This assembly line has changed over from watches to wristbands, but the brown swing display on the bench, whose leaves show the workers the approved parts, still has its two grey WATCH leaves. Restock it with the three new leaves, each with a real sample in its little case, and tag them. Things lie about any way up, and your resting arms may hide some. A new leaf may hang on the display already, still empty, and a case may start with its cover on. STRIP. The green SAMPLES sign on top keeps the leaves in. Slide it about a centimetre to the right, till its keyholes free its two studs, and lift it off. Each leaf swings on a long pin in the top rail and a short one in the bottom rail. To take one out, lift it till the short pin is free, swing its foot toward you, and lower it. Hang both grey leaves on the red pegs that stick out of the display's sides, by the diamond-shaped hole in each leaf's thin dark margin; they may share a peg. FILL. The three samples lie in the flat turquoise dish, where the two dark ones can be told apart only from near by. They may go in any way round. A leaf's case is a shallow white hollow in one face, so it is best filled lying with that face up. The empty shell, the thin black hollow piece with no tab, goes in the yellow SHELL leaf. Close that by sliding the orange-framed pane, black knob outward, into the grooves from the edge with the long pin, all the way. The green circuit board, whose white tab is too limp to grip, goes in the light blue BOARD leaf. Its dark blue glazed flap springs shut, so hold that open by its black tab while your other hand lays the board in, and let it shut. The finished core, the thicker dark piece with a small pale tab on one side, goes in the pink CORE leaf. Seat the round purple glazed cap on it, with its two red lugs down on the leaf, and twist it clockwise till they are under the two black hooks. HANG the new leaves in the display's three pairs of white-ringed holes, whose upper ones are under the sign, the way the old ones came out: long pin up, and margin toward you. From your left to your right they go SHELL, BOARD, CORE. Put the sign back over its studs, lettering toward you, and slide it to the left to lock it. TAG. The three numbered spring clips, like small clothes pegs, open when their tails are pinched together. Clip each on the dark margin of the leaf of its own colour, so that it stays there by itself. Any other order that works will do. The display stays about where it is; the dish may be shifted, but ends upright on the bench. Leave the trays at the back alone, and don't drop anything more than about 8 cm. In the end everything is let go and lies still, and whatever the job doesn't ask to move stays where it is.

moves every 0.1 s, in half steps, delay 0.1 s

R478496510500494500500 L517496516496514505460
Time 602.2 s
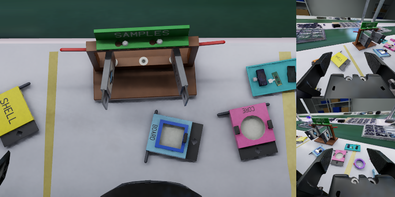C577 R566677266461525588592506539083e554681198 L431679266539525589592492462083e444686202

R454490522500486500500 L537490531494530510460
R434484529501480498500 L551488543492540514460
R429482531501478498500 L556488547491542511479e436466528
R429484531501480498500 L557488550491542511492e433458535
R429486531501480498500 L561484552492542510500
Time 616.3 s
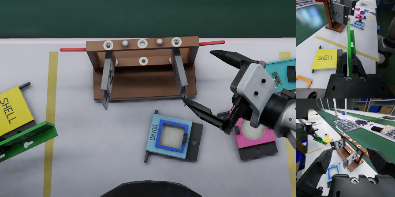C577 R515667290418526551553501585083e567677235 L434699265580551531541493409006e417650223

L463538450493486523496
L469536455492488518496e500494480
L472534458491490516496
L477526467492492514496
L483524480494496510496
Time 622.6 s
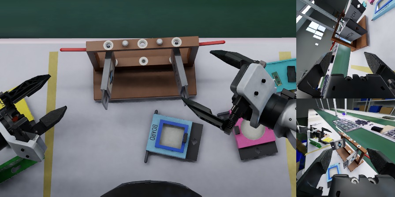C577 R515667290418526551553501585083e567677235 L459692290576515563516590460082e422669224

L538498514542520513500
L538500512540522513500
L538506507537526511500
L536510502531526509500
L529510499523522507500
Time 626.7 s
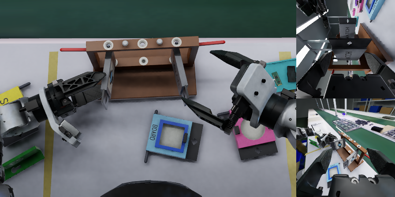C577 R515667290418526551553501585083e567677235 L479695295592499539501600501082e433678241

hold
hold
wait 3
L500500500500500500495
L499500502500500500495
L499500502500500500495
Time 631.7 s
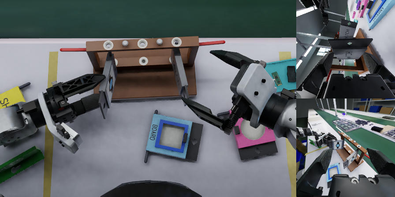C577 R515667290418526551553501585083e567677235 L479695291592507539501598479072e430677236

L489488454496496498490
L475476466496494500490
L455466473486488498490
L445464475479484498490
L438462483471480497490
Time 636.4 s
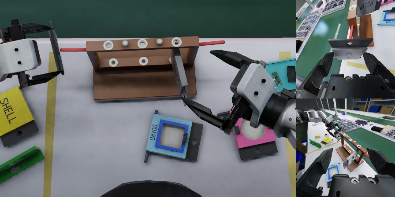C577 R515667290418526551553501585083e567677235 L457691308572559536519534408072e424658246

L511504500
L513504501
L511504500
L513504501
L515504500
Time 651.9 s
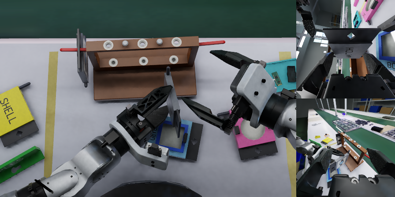C577 R515667290418526551553501585083e567677235 L505696285573517566503596473072e433681230

L462478460485500489490
L454482459480500490490
L446488453475500492490
L444486463474500489490
L435490473472500490490e461416473
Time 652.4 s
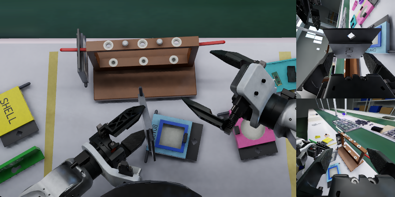C577 R515667290418526551553501585083e567677235 L494694275573524564506591458072e423670222

L434492481472498490490e469416481
L434490498472498490490
L425494514473498493490
L422498521471496492490
L422498530472494490490
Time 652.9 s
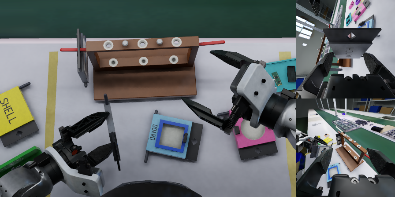C577 R515667290418526551553501585083e567677235 L478695273574537556508578438072e418653221

L423498539472494490490
L421502543471494492490
L444500531480494496490
L449504535478494495490
L446506547474494494490
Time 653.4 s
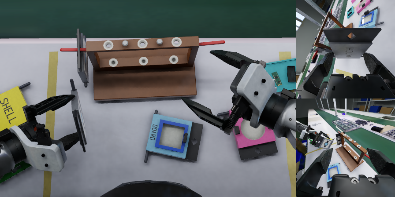C577 R515667290418526551553501585083e567677235 L465696280575544550512565425072e418651224

L434506564471492492490
L449510539477492497490
L459508546477492497490
L464506559477494499490
L463502578476490496490
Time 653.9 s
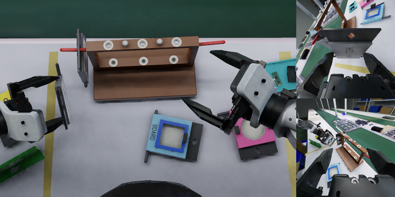C577 R515667290418526551553501585083e567677235 L458697292576548544515552416072e419658230

L463508552477490499490
L473508543480492500490
L483502541487494501490
L489498543489494500490
L486500533491494501490
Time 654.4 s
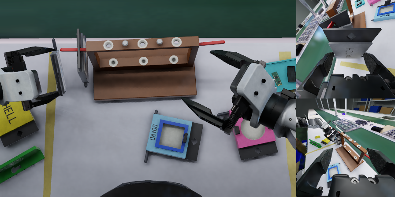C577 R515667290418526551553501585083e567677235 L456698302575553538517541410072e424664241

L488498530491494501490
L487496525494494500490
L489496521496496500490
L490496518
L491494516498496499490
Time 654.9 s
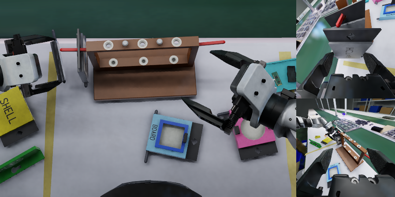C577 R515667290418526551553501585083e567677235 L455699307575556536518536408072e427665246

L491492516
L493490517498496499490
L493492517
L493492512
L492492508
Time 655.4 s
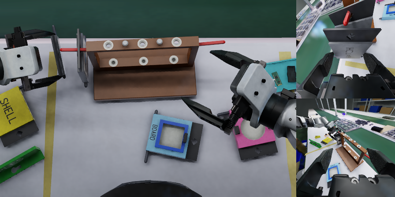C577 R515667290418526551553501585083e567677235 L455699309574557536519534408072e428665249

L493490506
L493490506
L493490506
L493490506
L496490505
L497492503
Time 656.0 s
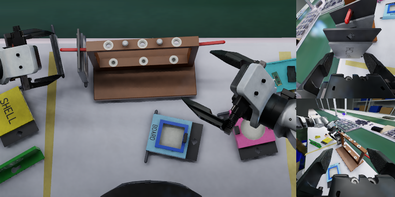C577 R515667290418526551553501585083e567677235 L455699309574557536519534408072e429665249

L498492504
L498494504
hold
hold
hold
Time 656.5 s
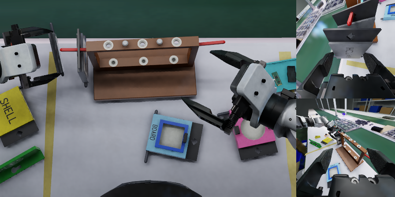C577 R515667290418526551553501585083e567677235 L455698310574556537519535408072e428664249

hold
L496488498
L493474497500498500490
L499476497
L507490499
L513500499
L509504499
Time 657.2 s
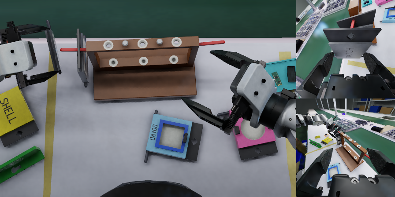C577 R515667290418526551553501585083e567677235 L454694310574556538520535409072e427663248

L516506498
L520506500
L522508499
L514508497
L516508498
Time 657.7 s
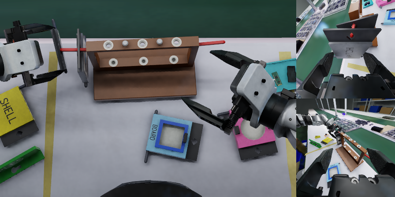C577 R515667290418526551553501585083e567677235 L457695310574556538521535409072e427663247

L518506499
L520506500
L522506499
L525506497
L525506497
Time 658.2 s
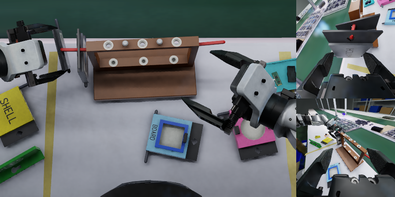C577 R515667290418526551553501585083e567677235 L458695310572557539522535409072e426663247

L523506497
L523506497
L515504495
L508504497
L508504497
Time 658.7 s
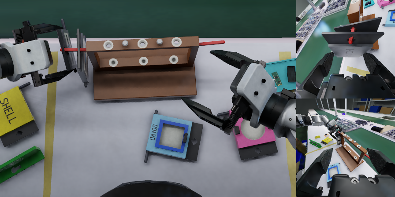C577 R515667290418526551553501585083e567677235 L460695310573556539522535409072e427663247

L506504496
L506502496
L503502497
L503502497
hold
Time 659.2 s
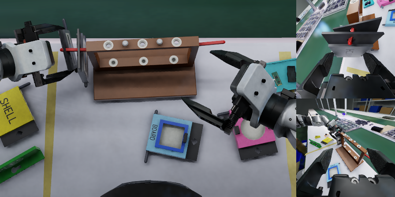C577 R515667290418526551553501585083e567677235 L461695310573556539521535409072e427663247

hold
R500500500500500500460 L503500499500500500514
R500500500500500500460 L503500499500500500512
R500500500500500500460 L500500500500500500509
R500500500500500500475 L492504503
